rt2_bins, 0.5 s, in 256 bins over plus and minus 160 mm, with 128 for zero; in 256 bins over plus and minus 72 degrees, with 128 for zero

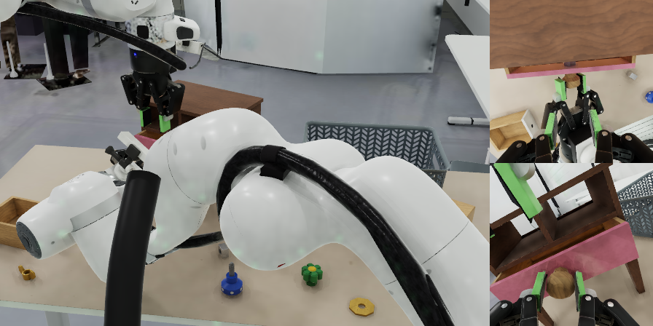R 583 142 141, 91 -41 0, -36 -80 -49, 33. L 566 150 231, 0 0 -100, -42 -91 0, 40. Camera -410 -157 671, 88 12 -46, 13 -99 0

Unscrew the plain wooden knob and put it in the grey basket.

0 91 137 128 128 128 131 255 128 128 128 128 128 128 128
